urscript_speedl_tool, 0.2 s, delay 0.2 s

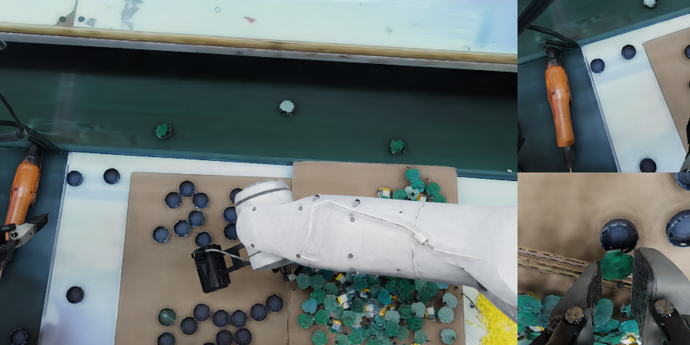R 20 909 108, 1 100 0, -31 0 95, 20. L -352 718 151, 27 60 76, 94 3 -35, 120. Camera 928, 0 97 25, 100 0 0

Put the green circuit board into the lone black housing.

speedl(in_tool([0.004, 0.003, 0.016, 0.00, 0.00, 0.00]), a=5) # right
rq_move(238) # right
speedl(in_tool([0.000, 0.000, 0.000, 0.00, 0.00, 0.00]), a=5) # left
rq_move(0) # left
